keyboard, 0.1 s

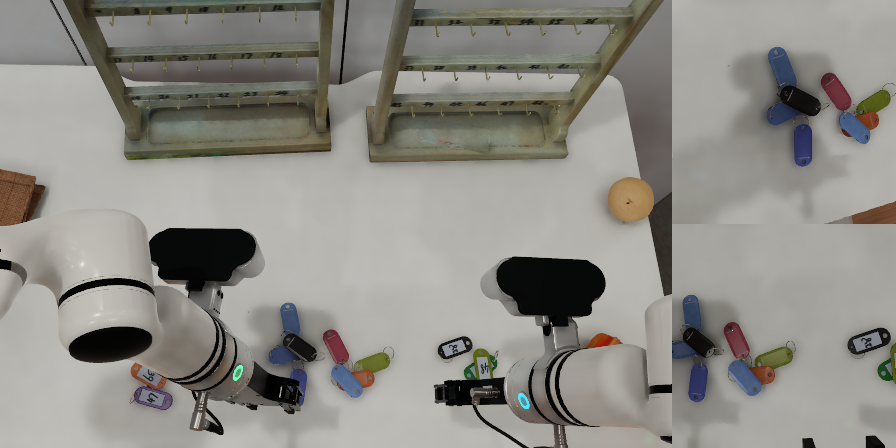R 167 705 78, -22 97 8, 97 22 4, 37. L -39 703 69, 25 96 -11, 96 -26 -12, 37. Camera 866, 4 93 36, 100 -4 0

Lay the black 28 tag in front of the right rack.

R> d2 s2 k1 e1 l2 x1 L> d1 f1 i1 q2 j3 x1
